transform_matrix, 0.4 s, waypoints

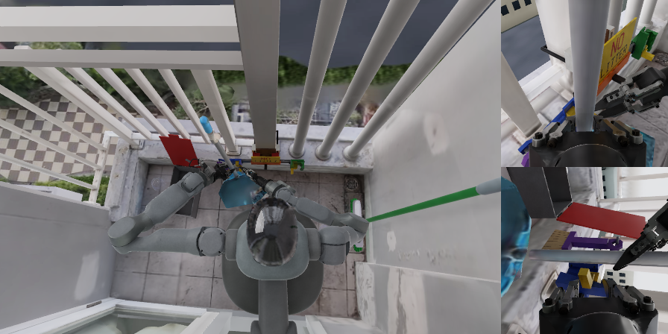R 390 167 331, 55 77 -33, 16 29 94, 35. L 391 207 370, 47 -52 -71, -76 -65 -3, 23. Camera -11 6 1834, 26 7 -96, 4 -100 -7
right matrix: -0.817 0.164 0.552 0.390 0.575 0.288 0.766 0.167 -0.033 0.943 -0.330 0.331; gripper: 0.035
left matrix: 0.447 -0.759 0.475 0.391 -0.555 -0.651 -0.518 0.207 0.701 -0.032 -0.712 0.370; gripper: 0.023

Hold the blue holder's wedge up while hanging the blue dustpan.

right matrix: -0.817 0.165 0.552 0.390 0.575 0.285 0.767 0.168 -0.031 0.944 -0.328 0.333; gripper: 0.034
left matrix: 0.446 -0.759 0.474 0.398 -0.555 -0.650 -0.518 0.206 0.702 -0.032 -0.712 0.370; gripper: 0.000
